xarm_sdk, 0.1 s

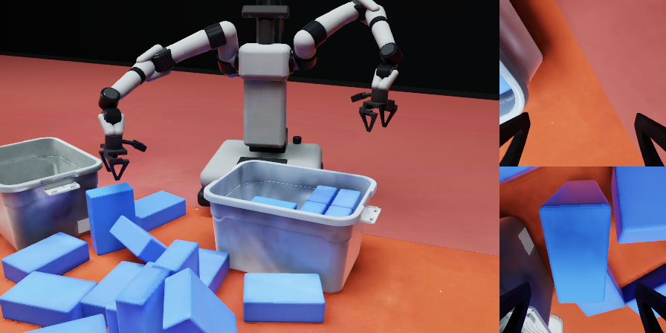R 512 -453 284, 6 -8 -99, 76 65 -1, 89. L 245 429 416, 0 0 -100, -76 64 0, 89. Base. Camera 1972 262 875, -93 -16 -34, -17 99 0
right.set_servo_cartesian([511.9, -453.2, 284.1, -179.4, 5.7, 130.2])
right.set_gripper_position(844)
left.set_servo_cartesian([244.6, 428.7, 415.5, -179.8, 0.1, -130.1])
left.set_gripper_position(844)
base.move(0.0, 0.0, 0.0)

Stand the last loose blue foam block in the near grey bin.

right.set_servo_cartesian([513.6, -454.9, 277.8, -179.7, 5.7, 131.0])
right.set_gripper_position(847)
left.set_servo_cartesian([244.8, 428.7, 415.5, -179.7, 0.0, -130.2])
left.set_gripper_position(843)
